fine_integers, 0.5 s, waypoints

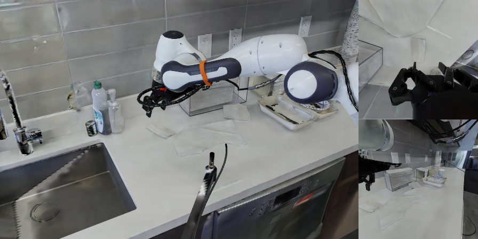R 671 507 107, 20 17 -96, -55 83 3, 75. Camera -394 671 777, 81 -20 -55, -24 -97 0
67067,50735,10696,-8301,27689,1494,7547

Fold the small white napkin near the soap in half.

66428,50387,10075,-8184,27900,1737,8796
